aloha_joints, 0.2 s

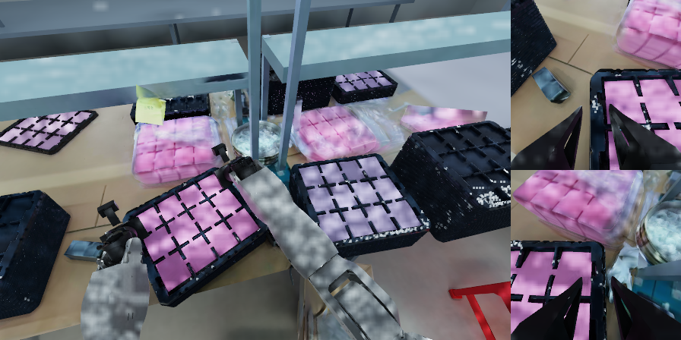R joints -29 5 36 68 -9 -52 5, 698 176 150, 53 42 -74, 61 -79 0, 46. L joints -14 9 15 -113 41 49 -44, 478 458 148, 56 44 -70, 61 -79 -1, 42. Torso joints -214. Base. Head 0 50. Camera 159 60 809, 65 0 -76, 0 -100 0
[-0.236, 0.155, 0.254, -1.979, 0.722, 0.854, -0.769, 0.47, -0.504, 0.079, 0.622, 1.194, -0.162, -0.908, 0.084, 0.51, -0.214, 0.000, 0.000, 0.000, 0.000, 0.873]

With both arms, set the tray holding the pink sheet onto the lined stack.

[-0.235, 0.155, 0.251, -1.979, 0.726, 0.851, -0.770, 0.48, -0.505, 0.079, 0.622, 1.194, -0.162, -0.908, 0.084, 0.50, -0.214, 0.000, 0.000, 0.000, 0.000, 0.873]
